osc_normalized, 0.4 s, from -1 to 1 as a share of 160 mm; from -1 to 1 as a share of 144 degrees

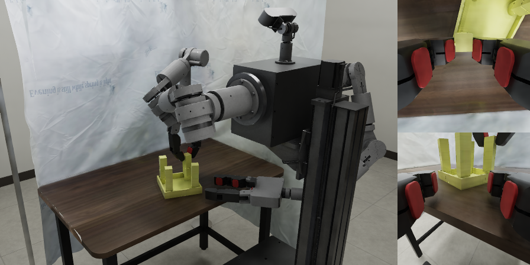R 244 97 39, 85 52 -7, 52 -85 -1, 106. L 427 99 115, 1 0 -100, 13 99 0, 32. Camera -774 1028 784, 72 -60 -34, -64 -77 0

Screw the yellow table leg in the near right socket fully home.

[0.000, 0.000, 0.000, 0.000, 0.000, 0.000, -1.00, -0.014, -0.007, -0.005, 0.002, 0.003, -0.213, 0.42]
